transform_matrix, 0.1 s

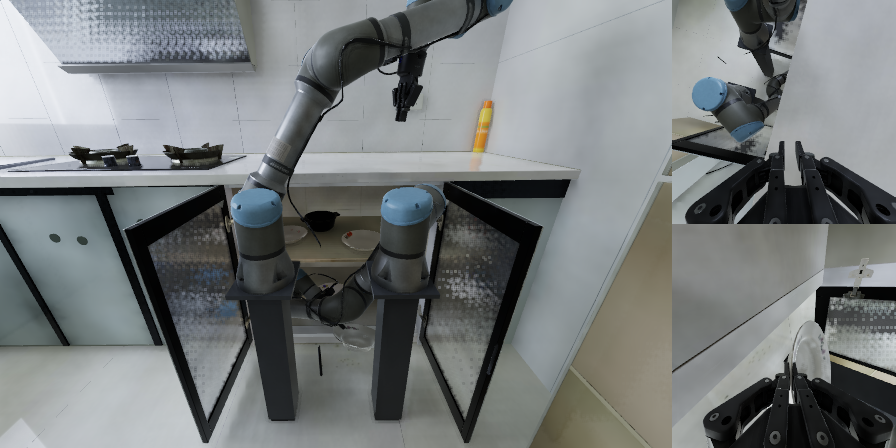R 251 -30 -674, -50 -69 -53, -14 -54 83, 5. L 278 -218 165, -1 12 -99, 96 28 3, 20. Camera -559 -12 146, 93 0 -38, 0 -100 -1
right matrix: 0.853 -0.139 -0.503 0.251 -0.491 -0.538 -0.685 -0.030 -0.175 0.832 -0.527 -0.674; gripper: 0.005
left matrix: -0.282 0.959 -0.007 0.278 0.952 0.281 0.121 -0.218 0.118 0.027 -0.993 0.165; gripper: 0.020

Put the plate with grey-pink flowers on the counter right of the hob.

right matrix: 0.808 -0.193 -0.557 0.219 -0.565 -0.523 -0.638 -0.016 -0.169 0.830 -0.531 -0.680; gripper: 0.000
left matrix: -0.227 0.974 -0.021 0.233 0.948 0.226 0.223 -0.257 0.222 0.031 -0.975 0.122
